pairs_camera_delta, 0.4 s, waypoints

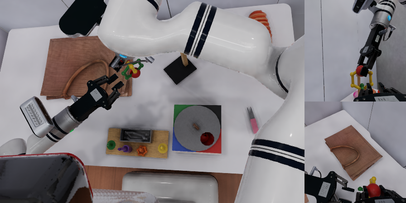R -70 -109 599, -16 0 99, 59 -80 9, 31. L -95 -50 622, 78 -62 -1, 58 74 -34, 20. Camera 831, -22 -25 -94

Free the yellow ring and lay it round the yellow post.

R: position x=+0 y=+1 z=+1 rotation rx=-0.2 ry=+0.2 rz=+0.1 grip=-31 | L: position x=+40 y=-28 z=-4 rotation rx=-0.8 ry=+0.3 rz=-1.4 grip=-1
